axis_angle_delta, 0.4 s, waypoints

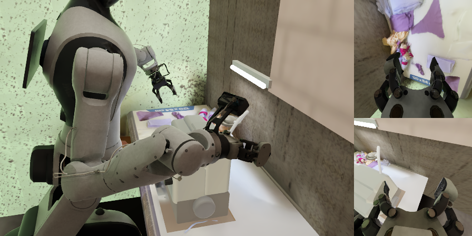R 355 -450 353, 90 36 -26, 38 -93 1, 121. L 335 337 200, 43 -34 -84, -85 18 -50, 73. Camera 2 -1020 713, 25 88 -41, 96 -27 0

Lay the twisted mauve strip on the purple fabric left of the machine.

left position: -1.7 -4.2 -2.8; rotation: 0.39 -0.09 -0.92 33.7; gripper: 5.0
